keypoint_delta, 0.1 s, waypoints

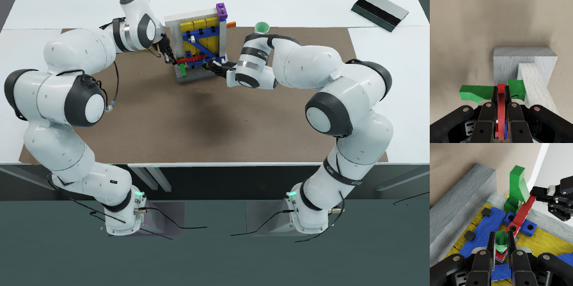R -37 893 764, -79 37 49, -48 -87 -12, 16. L -186 890 792, 28 96 7, -23 0 97, 10. Camera 1034, 0 92 40, 100 0 0

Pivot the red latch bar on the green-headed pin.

R500502503491485497506512500 L501500500500501490496501509
